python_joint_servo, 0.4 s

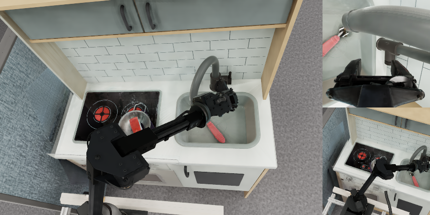R joints -45 29 2 46 42 16, 365 -255 147, 59 3 -80, 80 1 60, 55. Camera 8 -251 764, 44 22 -87, 13 -97 -19
arm.servo_j([-0.783, 0.507, 0.041, 0.795, 0.738, 0.281])
arm.gripper.move(0.055)

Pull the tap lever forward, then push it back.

finish()
